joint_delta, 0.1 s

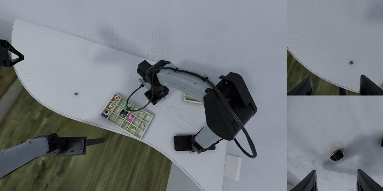R joints 39 108 68 -61 0 1, 216 -133 25, -16 -13 -98, 62 -79 0, 47. L joints 12 77 98 -84 5 11, 274 352 308, 45 0 -89, -1 -100 0, 54. Camera 43 -16 668, 29 -8 -95, -2 -100 7

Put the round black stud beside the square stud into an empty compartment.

R501435442598504496501 L500500500500500500501
